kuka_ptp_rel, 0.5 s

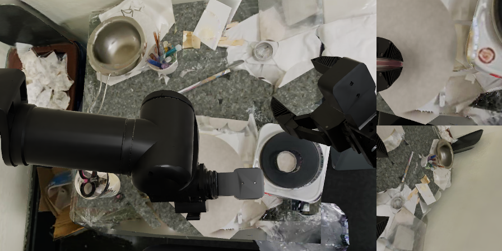R joints 10 -63 32 -115 -39 7 6, 378 -180 203, 60 60 -53, 71 -71 -1, 80. L joints -54 4 -109 -81 74 73 23, 210 7 16, 0 11 -99, -100 -8 -1, 7. Camera 150 -198 859, 23 26 -94, 6 -96 -26

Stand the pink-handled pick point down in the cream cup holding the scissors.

L: PTP_REL {A1 -0.84, A2 5.85, A3 2.82, A4 -8.82, A5 3.53, A6 -0.19, A7 6.37}
L: GRIP(0.0)
